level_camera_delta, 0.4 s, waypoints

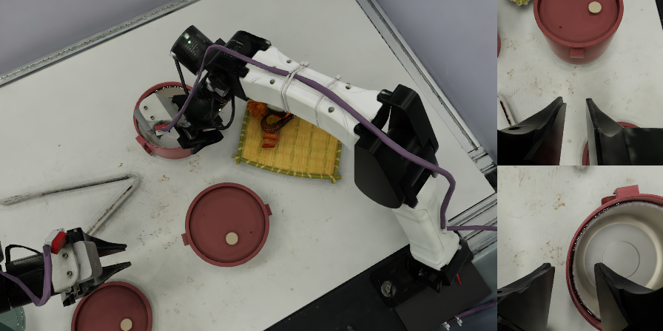R -110 700 248, -59 71 -39, -56 -1 83, 40. L -185 597 23, 83 47 32, 37 -1 -93, 20. Camera 775, 1 96 27, 100 -1 0

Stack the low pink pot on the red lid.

R500511497498499499460 L500500500500500500501
